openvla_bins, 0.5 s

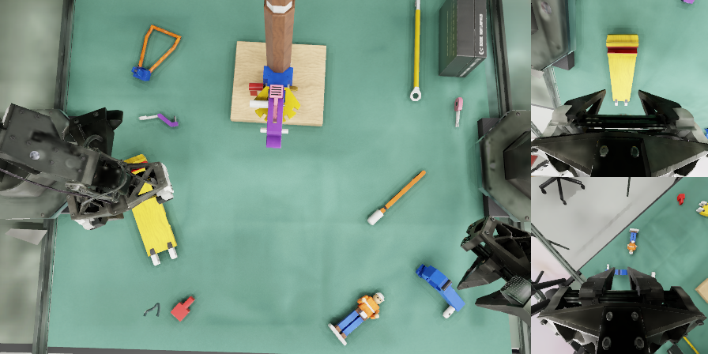R 288 160 589, -37 55 75, -72 -68 14, 28. L -220 45 737, 5 26 96, 94 -35 5, 70. Camera 795, -3 -17 -98

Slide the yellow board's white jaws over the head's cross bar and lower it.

128 127 127 128 127 128 94 128 132 145 128 128 128 245
